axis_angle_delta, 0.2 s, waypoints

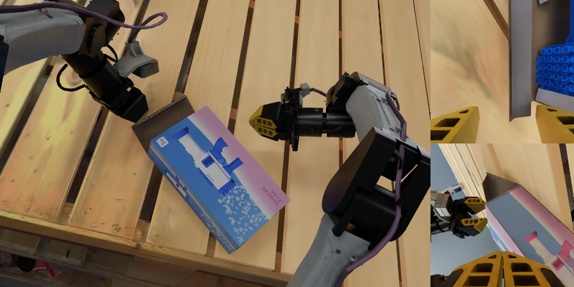R 423 -185 97, 2 88 -47, -34 -44 -83, 0. L 389 56 51, -5 -60 -80, -51 -67 54, 46. Camera 1 -5 709, 49 -15 -86, 16 -95 26

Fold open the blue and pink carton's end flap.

right position: -0.1 0.0 0.0; rotation: -0.83 -0.56 0.01 0.5
left position: -0.1 -3.0 0.9; rotation: 0.49 -0.40 0.78 0.9; gripper: 4.5
